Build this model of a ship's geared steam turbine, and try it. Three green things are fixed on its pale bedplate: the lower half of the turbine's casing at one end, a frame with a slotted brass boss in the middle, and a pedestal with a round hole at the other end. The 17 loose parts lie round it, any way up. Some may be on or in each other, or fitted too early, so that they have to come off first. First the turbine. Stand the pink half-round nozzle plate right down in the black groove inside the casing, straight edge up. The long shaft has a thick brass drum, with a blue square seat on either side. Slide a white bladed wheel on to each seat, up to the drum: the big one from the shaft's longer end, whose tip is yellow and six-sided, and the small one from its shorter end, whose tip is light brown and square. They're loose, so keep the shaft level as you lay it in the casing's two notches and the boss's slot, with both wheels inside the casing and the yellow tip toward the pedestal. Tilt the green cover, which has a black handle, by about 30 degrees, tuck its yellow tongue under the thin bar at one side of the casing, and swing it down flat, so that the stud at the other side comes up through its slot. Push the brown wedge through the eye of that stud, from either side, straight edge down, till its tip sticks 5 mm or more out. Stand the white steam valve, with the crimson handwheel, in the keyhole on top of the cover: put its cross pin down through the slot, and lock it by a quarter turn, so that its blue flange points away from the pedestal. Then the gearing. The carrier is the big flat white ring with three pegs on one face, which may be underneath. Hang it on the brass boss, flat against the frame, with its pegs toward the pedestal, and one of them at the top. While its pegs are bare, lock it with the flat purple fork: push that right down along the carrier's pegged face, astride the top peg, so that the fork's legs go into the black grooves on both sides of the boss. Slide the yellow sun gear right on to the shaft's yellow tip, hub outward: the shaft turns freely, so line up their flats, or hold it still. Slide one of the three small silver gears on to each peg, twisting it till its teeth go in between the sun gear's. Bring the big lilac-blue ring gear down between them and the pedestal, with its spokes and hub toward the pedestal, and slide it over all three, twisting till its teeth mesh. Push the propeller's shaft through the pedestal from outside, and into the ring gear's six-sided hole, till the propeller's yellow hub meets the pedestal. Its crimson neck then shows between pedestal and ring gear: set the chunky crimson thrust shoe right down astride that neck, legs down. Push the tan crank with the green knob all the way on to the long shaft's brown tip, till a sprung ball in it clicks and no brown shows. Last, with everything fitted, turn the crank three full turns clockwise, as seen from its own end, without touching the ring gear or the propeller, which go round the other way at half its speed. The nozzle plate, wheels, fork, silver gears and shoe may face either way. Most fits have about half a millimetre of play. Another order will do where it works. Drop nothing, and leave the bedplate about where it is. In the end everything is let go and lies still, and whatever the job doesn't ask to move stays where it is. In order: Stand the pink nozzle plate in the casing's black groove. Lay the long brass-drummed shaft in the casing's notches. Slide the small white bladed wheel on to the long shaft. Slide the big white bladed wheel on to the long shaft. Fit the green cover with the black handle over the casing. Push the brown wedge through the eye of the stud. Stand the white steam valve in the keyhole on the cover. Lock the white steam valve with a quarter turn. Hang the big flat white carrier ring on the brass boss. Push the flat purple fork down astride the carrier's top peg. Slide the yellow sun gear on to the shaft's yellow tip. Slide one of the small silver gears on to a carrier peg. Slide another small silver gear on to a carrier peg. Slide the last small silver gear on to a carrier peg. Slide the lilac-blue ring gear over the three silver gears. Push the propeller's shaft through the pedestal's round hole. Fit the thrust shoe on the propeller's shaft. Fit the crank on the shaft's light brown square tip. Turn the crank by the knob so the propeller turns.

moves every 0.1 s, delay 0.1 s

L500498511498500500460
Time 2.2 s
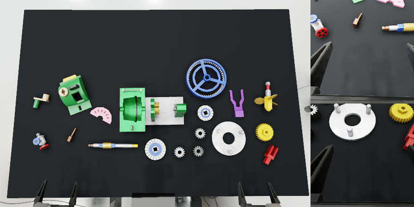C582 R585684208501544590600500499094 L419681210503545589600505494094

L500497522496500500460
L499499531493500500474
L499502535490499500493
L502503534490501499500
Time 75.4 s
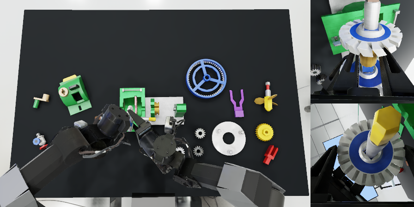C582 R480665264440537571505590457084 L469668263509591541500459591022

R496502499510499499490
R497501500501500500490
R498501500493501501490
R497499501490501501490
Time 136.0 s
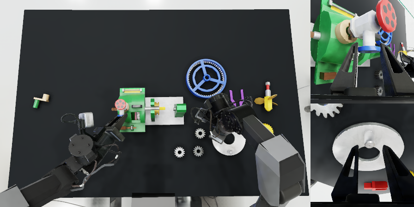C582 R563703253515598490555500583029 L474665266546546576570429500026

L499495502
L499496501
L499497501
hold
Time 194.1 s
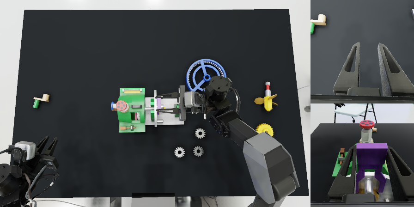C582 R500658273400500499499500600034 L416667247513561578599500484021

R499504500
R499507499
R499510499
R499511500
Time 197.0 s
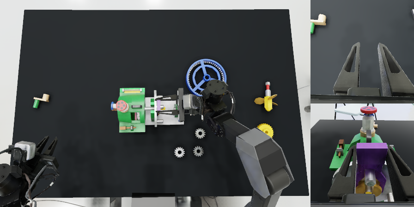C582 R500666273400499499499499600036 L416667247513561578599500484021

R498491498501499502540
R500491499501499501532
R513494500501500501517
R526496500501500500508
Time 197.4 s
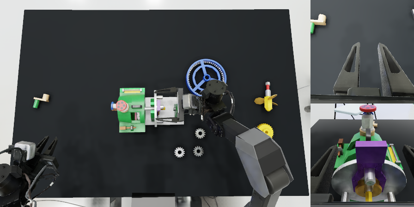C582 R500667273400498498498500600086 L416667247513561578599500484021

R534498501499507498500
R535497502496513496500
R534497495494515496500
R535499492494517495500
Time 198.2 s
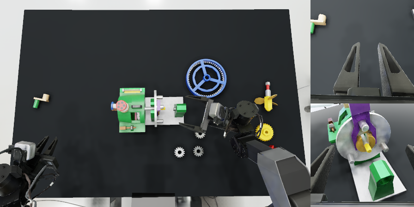C582 R524673270405512529530514594090 L416667247513561578599500484021

R530501491496514496500
R525501490497511497500
R525499491498510497500
R530503491496513496500
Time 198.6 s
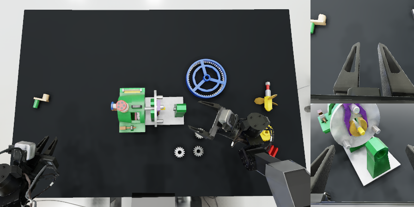C582 R532675267411519541544518588090 L416667247513561578599500484021

R526502492496511497500
R527501491497511497500
R531503490496513496500
R526502491496511497500
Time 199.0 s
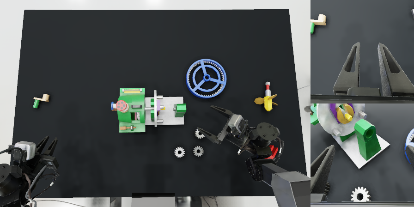C582 R542678265419527552558521579090 L416667247513561578599500484021

R526502491496511497500
R531505490495513496500
R527505490496512496500
R527504490496512496500
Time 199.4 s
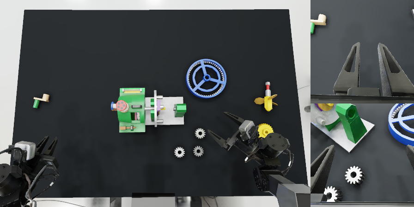C582 R555683261432537564573523564090 L416667247513561578599500484021

R530505489495513496500
R526503492496511497500
R526504492496511497500
R531507491495514496500
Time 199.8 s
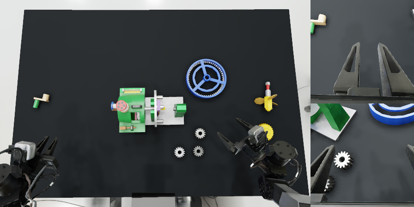C582 R566686257445545570583523550090 L416667247513561578599500484021

R526505491496512496500
R526504491496511496500
R530506490495513495500
R525505493496511496500
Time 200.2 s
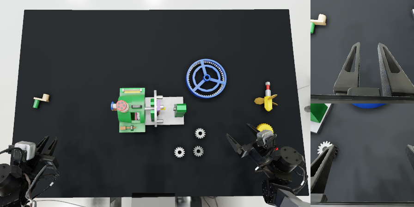C582 R575690254458552574591522536090 L416667247513561578599500484021

R525505492496512496500
R530507491495514495500
R523505492496511497500
R523506493496511497500
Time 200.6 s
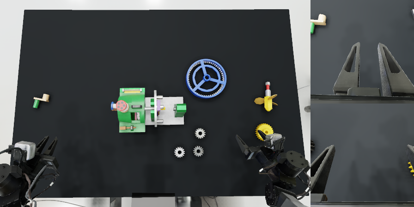C582 R587694250477562575597518516090 L416667247513561578599500484021

R529510492494514496500
R522508493495511497500
R522507495496511496500
R524506496496512495500
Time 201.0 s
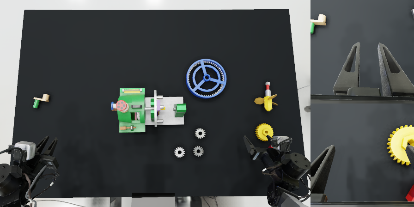C582 R597698248492568573599513499090 L416667247513561578599500484021

R520506497496510497500
R515506498496509498500
R514505500496510497500
R511504500497508497500
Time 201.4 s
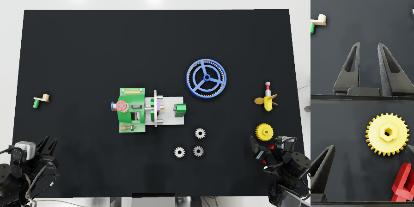C582 R605702245507573568598507482090 L416667247513561578599500484021

R508503501498506498500
R503501502
R501501504500502500500
R501502505500503499500
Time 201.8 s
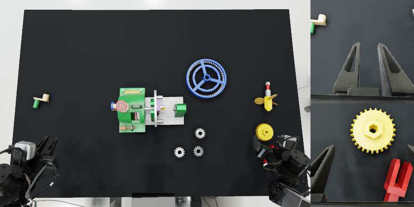C582 R609704244515575564596503474090 L416667247513561578599500484021

R502503506499503499500
R501503507499503499500
R502502507499503499500
R500501505
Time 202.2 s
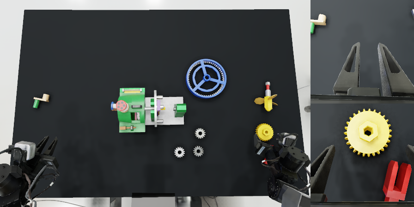C582 R611706245521577561595500468090 L416667247513561578599500484021

R499498504
R498497503
R498497503
R498497503
R498497503
R499497503
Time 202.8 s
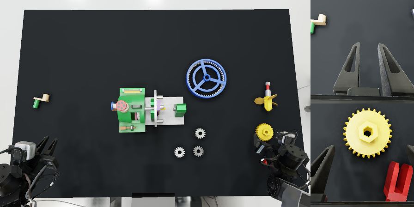C582 R611707246521577560594499467090 L416667247513561578599500484021

R499498502
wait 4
R501501502
R501503505501500500500
R501504506
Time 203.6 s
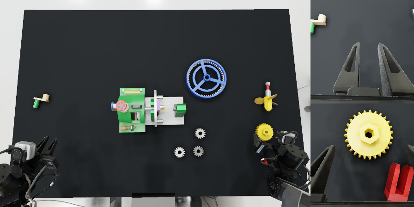C582 R611706246521577560595500467090 L416667247513561578599500484021

R501507505
R502507504
R502507504
R502507505
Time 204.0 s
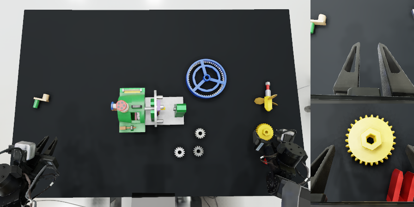C582 R611708249521576561595500468090 L416667247513561578599500484021

R502507505
R502506505
R502507505
R502507505501500500500
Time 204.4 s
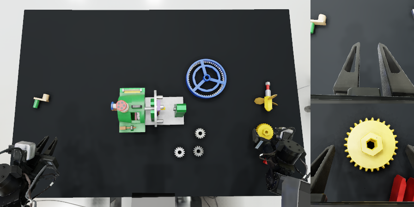C582 R611710250521576561595500468090 L416667247513561578599500484021

R502507504
R501505501
R500503499
hold
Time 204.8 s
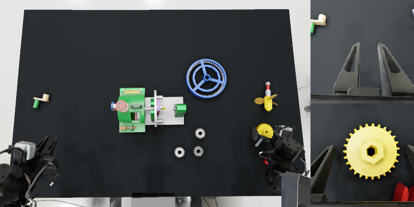C582 R612711252521575562595501468090 L416667247513561578599500484021

hold
R500501500499500500460
R500501500499500500460
R500501500500500500460
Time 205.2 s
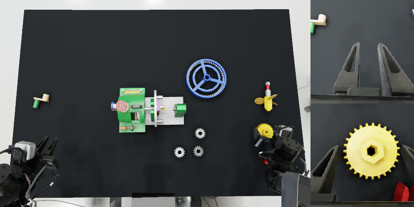C582 R612711252521576562595500468074 L416667247513561578599500484021

R500501500500500500460
R500501500500500500460
R500501500500500500460
hold
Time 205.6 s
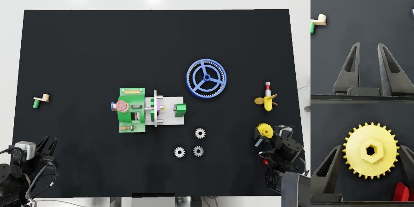C582 R612711252521576562595500468071 L416667247513561578599500484021

hold
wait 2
R500487500
R501473501501500499490
R496464503499503504490
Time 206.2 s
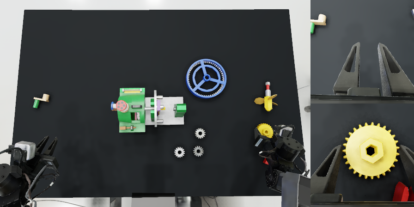C582 R611711251520577560595501467071 L416667247513561578599500484021

R491460508498506508490
R483461511496508510490
R476463512495509511490
R469468513494508512490
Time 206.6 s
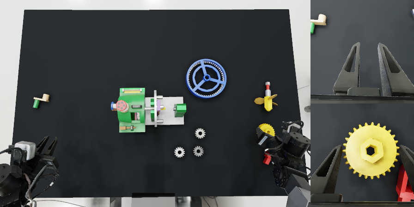C582 R608701251516584552591508459071 L416667247513561578599500484021

R466472513494507512490
R475481510496503508490
R475483509496503508490
R471483508494507510490
